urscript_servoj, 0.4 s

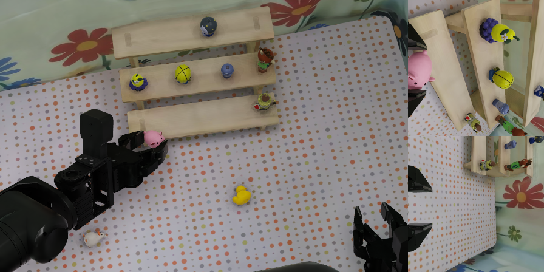R joints 15 -75 70 -124 -45 -28 -58, 230 -274 158, 82 -1 -58, -1 -100 1, 40. L joints -39 49 -89 -91 80 3 4, 436 88 98, 49 -63 -61, -53 -77 36, 50. Camera 155 35 1196, 24 -4 -97, -17 -99 0
servoj([0.2676, -1.3063, 1.2252, -2.1690, -0.7847, -0.4861, -1.0198]) # right
rq_move(161) # right
servoj([-0.6793, 0.8501, -1.5475, -1.5900, 1.3963, 0.0498, 0.0656]) # left
rq_move(135) # left

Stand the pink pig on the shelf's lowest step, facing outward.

rq_move(159) # right
servoj([-0.7422, 0.7545, -1.6177, -1.2072, 0.9808, -0.2138, -0.3534]) # left
rq_move(164) # left
